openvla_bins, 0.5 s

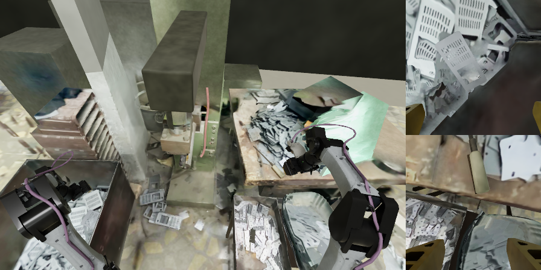R 395 150 814, -7 46 89, 97 -18 17, 52. L -581 296 864, -8 50 86, 69 -59 40, 94. Camera 822, 1 -70 -72

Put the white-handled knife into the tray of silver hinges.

127 127 160 122 120 120 140 118 166 169 124 113 102 255
